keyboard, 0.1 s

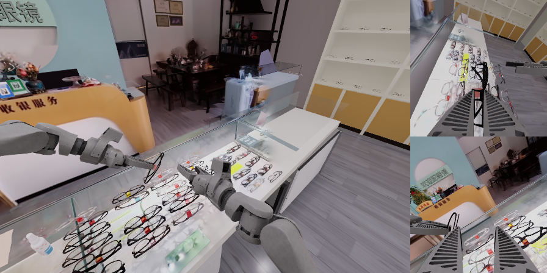R -68 471 488, -56 27 79, 78 49 39, 74. L -233 481 514, 73 62 30, 57 -32 -76, 17. Base. Camera 649, 0 55 84, 100 0 0

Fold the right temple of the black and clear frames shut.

R> d10 f1 s8 x1 L> a11 f13 s13 k3 e1 j4 x6
